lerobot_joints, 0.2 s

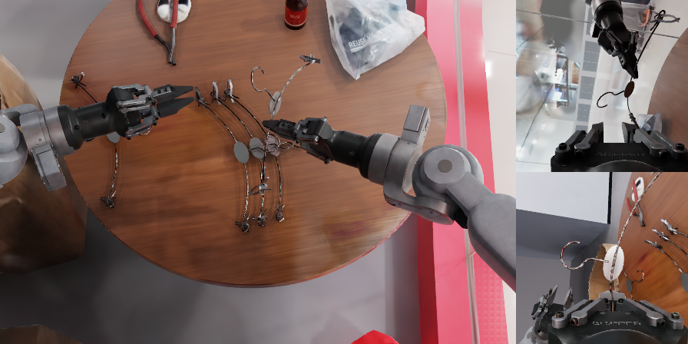R joints -20 49 -41 85 132 -29 -2, 541 38 206, 32 90 -30, 2 -32 -95, 2. L joints 6 -22 70 -84 25 -34 -33, 547 167 252, 49 -87 -8, -17 0 -99, 24. Camera 100 -13 1036, 39 6 -92, 15 -99 0
{"right_j1.pos": -20.1, "right_j2.pos": 48.9, "right_j3.pos": -41.4, "right_j4.pos": 85.4, "right_j5.pos": 132.2, "right_j6.pos": -28.8, "right_j7.pos": -2.3, "right_grip.pos": 2, "left_j1.pos": 6.4, "left_j2.pos": -21.6, "left_j3.pos": 69.6, "left_j4.pos": -84.3, "left_j5.pos": 25.1, "left_j6.pos": -33.8, "left_j7.pos": -33.5, "left_grip.pos": 24}

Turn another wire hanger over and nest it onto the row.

{"right_j1.pos": -24.4, "right_j2.pos": 52.7, "right_j3.pos": -40.9, "right_j4.pos": 79.9, "right_j5.pos": 126.8, "right_j6.pos": -29.5, "right_j7.pos": -18.8, "right_grip.pos": 0, "left_j1.pos": 6.4, "left_j2.pos": -21.6, "left_j3.pos": 69.6, "left_j4.pos": -84.3, "left_j5.pos": 25.1, "left_j6.pos": -33.8, "left_j7.pos": -33.5, "left_grip.pos": 25}
